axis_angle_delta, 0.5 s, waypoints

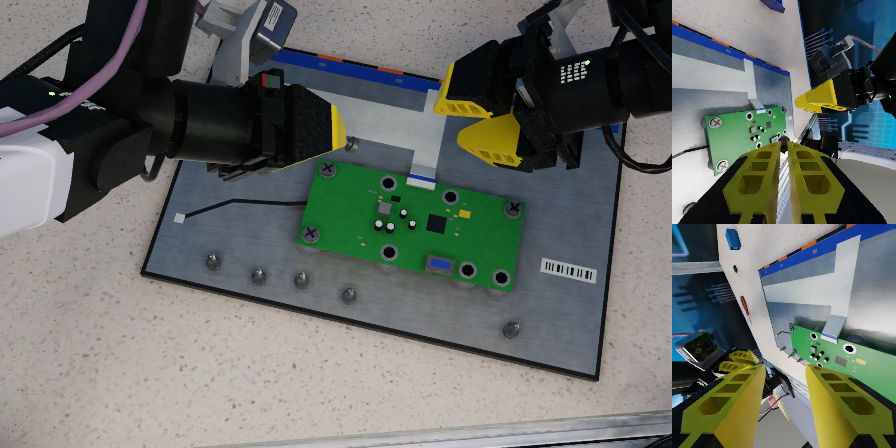R 297 -108 134, 17 77 -62, -32 -55 -77, 40. L 281 1 147, 9 -87 -49, -24 -50 83, 6. Camera -19 31 711, 37 -5 -93, -8 -100 2

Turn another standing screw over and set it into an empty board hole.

right position: 3.1 4.3 3.2; rotation: 0.87 -0.48 0.13 26.1; gripper: 4.0
left position: 4.1 0.7 2.0; rotation: -0.91 0.39 0.14 21.3; gripper: 0.0
